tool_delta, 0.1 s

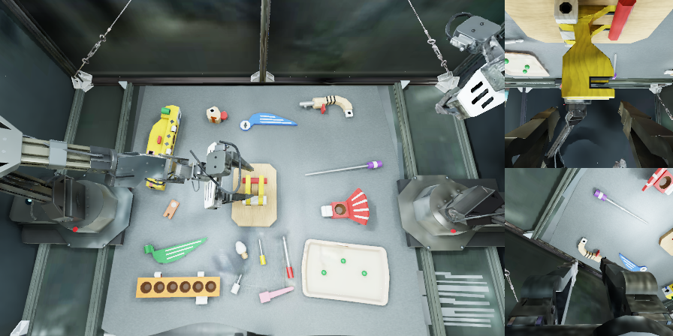R 378 510 305, -17 95 26, -80 2 -60, 26. L -12 699 198, 88 48 -1, 1 1 100, 59. Camera 828, 0 95 32, 100 0 0

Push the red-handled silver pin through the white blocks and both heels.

R500500500500500500501 L499500497500500500501
